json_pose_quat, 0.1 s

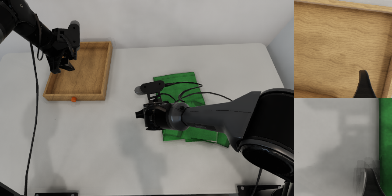R 304 -22 22, 46 -9 -88, 8 -99 15, 29. L 420 262 166, 17 -14 -98, -98 -11 -15, 36. Camera 17 6 621, 49 2 -87, -3 -100 -4
{"right": {"position": [0.304, -0.022, 0.022], "rotation": [0.062, 0.969, 0.058, 0.232], "gripper": 0.029}, "left": {"position": [0.420, 0.262, 0.166], "rotation": [0.002, -0.735, 0.669, -0.110], "gripper": 0.036}}

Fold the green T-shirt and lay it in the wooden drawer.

{"right": {"position": [0.304, -0.022, 0.014], "rotation": [0.062, 0.969, 0.056, 0.231], "gripper": 0.028}, "left": {"rotation": [0.003, -0.735, 0.669, -0.110], "gripper": 0.035}}
